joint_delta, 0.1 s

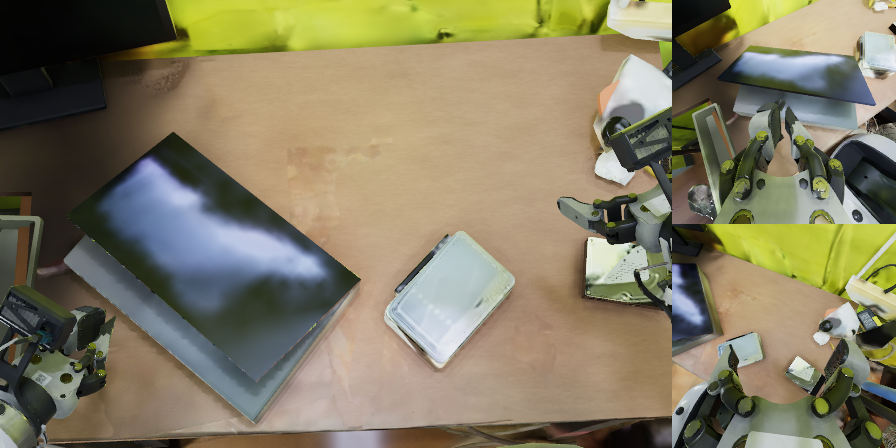R joints -86 -73 113 -116 -57 -25 66, 459 -347 258, 78 22 -58, 26 -96 -1, 121. L joints 90 -71 -95 -98 69 -45 -28, 441 218 168, 65 -59 -48, -67 -74 1, 0. Camera 189 12 1085, 32 -7 -94, -22 -97 0

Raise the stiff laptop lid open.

L470560568580520489601500
